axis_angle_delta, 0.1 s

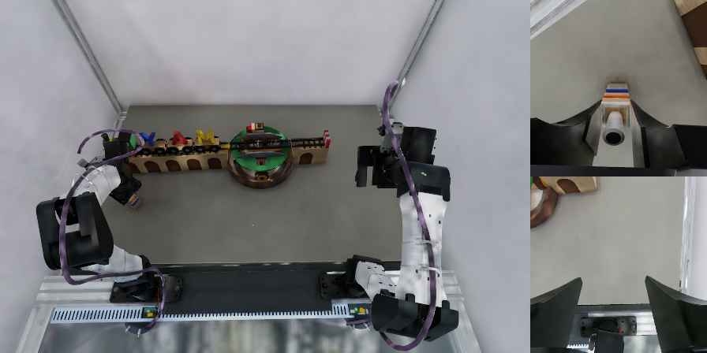R 228 -337 261, 68 0 -73, 0 -100 0, 84. L 288 413 62, 27 44 -86, 87 -49 2, 31. Camera -184 -23 902, 54 -2 -84, -2 -100 2

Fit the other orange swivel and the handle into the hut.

right gripper: 8.4
left position: -0.2 -0.1 -0.2; rotation: -0.05 0.61 -0.79 0.8; gripper: 0.0
